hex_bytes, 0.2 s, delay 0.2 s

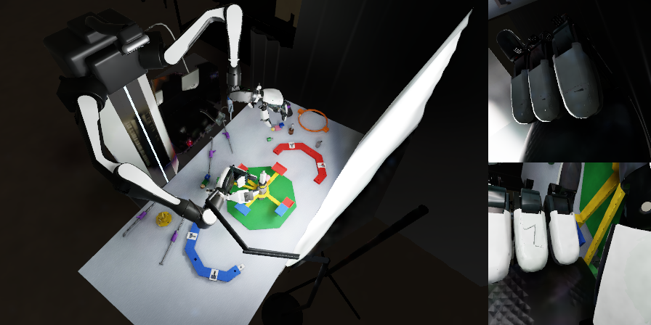R 41 901 475, 79 61 9, 10 2 -100, 42, tips 39 102 69, 40 35 75, 23 74 8, 39 72 -5, 53 72 -17. L 148 903 805, 37 65 -66, 92 -20 33, 51, tips 28 -111 74, 30 -34 77, 20 -74 9, 32 -73 -5, 47 -73 -20. Camera 1024, 0 84 54, 100 0 0

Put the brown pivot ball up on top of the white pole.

8008008008008008007DB80080080080080080080080080080080080080080080091787788075782D70457D7FC7EE8027FE80E803800800800800800800800800800
